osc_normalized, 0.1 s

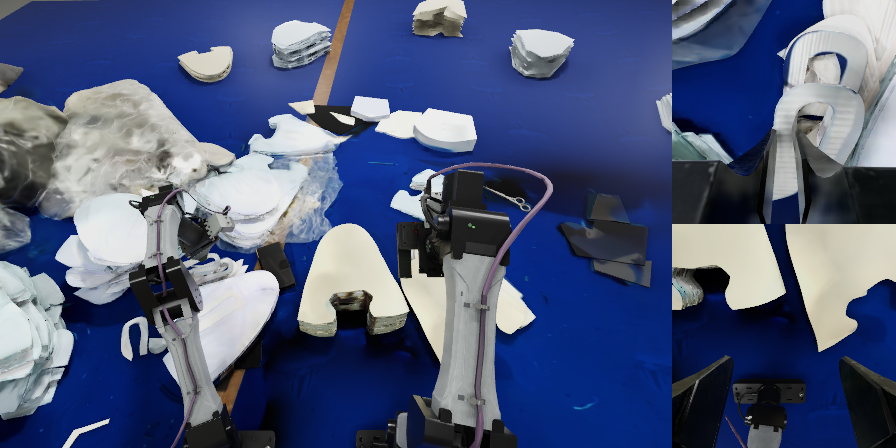R 273 -233 313, 45 -1 -89, 0 -100 0, 87. L 477 354 63, 16 -25 -96, -88 -47 -3, 15. Camera -49 -56 873, 62 1 -78, 0 -100 -1

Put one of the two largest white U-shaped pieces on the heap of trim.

[0.000, 0.000, 0.000, 0.000, 0.000, 0.000, -1.00, -0.004, -0.004, -0.049, -0.008, 0.018, 0.004, 1.00]
